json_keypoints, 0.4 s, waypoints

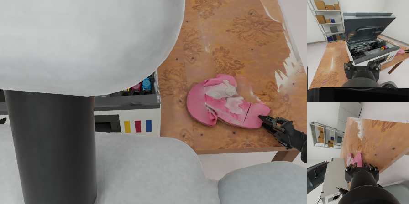R 462 -386 20, 67 56 -48, -27 -42 -87, 30. L 299 325 233, 79 -24 -56, -28 -96 2, 89. Camera -119 -109 1028, 52 5 -85, 9 -100 0
{"right": {"points": [381.6, -454.2, 77.8, 468.7, -375.8, 41.7, 455.2, -397.0, -2.0]}, "left": {"points": [203.5, 353.6, 300.1, 283.8, 272.6, 234.0, 313.9, 377.7, 232.2]}}

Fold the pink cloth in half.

{"right": {"points": [382.2, -451.0, 77.9, 465.0, -378.9, 28.5, 459.6, -387.3, 11.2]}}
